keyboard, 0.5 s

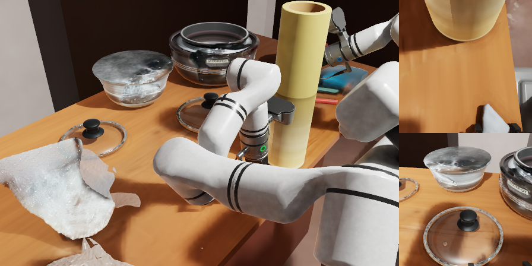R 233 471 997, -72 58 37, 46 0 89, 62. L 135 614 671, 14 98 15, 74 0 -67, 43. Camera 630, 0 55 83, 100 0 0

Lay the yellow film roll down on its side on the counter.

L> d1 r27 w1 i1 q1 z3
